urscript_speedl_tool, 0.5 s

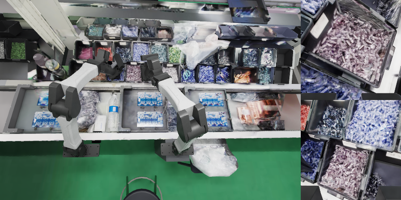R 1 743 395, -41 68 61, 91 22 36, 24. L -165 821 423, 57 78 24, 41 -3 -91, 3. Camera 956, 6 95 31, 100 -6 0

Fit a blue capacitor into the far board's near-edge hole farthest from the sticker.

speedl(in_tool([-0.042, -0.036, -0.024, 0.61, 0.34, -0.17]), a=5) # right
rq_move(173) # right
speedl(in_tool([0.028, 0.005, -0.045, 0.01, 0.01, 0.00]), a=5) # left
rq_move(255) # left
